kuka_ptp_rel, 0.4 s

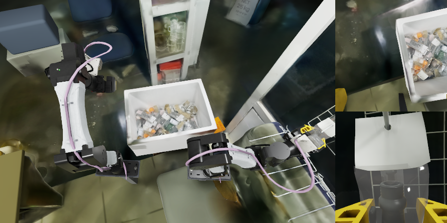R joints -86 60 20 61 -22 9, 84 -547 640, 44 -84 32, -89 -46 -2, 39. L joints 14 76 98 -84 5 11, 270 275 641, 48 3 -87, 3 -100 -1, 94. Camera -155 -16 1212, 48 1 -88, 3 -100 1

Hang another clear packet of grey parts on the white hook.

R: PTP_REL {A1 -0.06, A2 0.21, A3 -0.07, A4 0.01, A5 -0.01, A6 0.11}
R: GRIP(70.0)
